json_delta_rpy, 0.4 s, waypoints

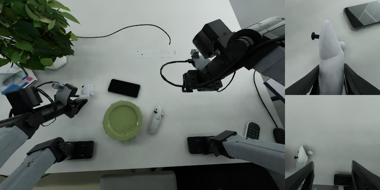R 219 -202 158, 0 5 -100, 5 -100 -5, 61. L 221 277 49, 55 -43 -72, -53 -84 9, 38. Camera 69 3 552, 31 -3 -95, -4 -100 2

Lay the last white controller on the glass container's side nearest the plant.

{"right": {"position": {"x": 22.2, "y": -20.3, "z": -8.1}, "rotation": {"roll": -1.1, "pitch": -6.2, "yaw": 7.7}, "grip": 0.63}, "left": {"position": {"x": -35.8, "y": -27.9, "z": 17.6}, "rotation": {"roll": -2.4, "pitch": -9.5, "yaw": -28.7}, "grip": 0.00}}
